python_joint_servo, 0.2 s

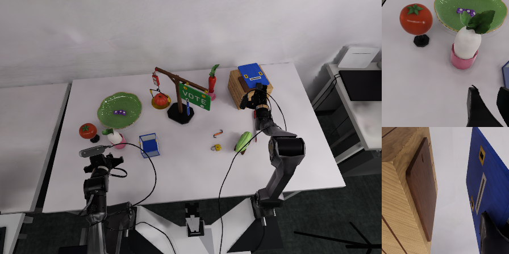R joints -6 105 -52 5 -46 -90, 512 -354 212, 99 -15 -4, 3 -5 100, 5. L joints 10 35 -32 6 42 -7, 208 342 204, 73 17 -66, 22 -98 -2, 23. Camera -148 1 1034, 49 -1 -87, -7 -100 -3
right.servo_j([-0.110, 1.828, -0.908, 0.083, -0.805, -1.572])
right.gripper.move(0.005)
left.servo_j([0.172, 0.605, -0.550, 0.104, 0.730, -0.128])
left.gripper.move(0.023)

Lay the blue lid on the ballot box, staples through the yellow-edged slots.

right.servo_j([-0.027, 1.739, -0.970, 0.132, -0.676, -1.404])
right.gripper.move(0.000)
left.gripper.move(0.024)
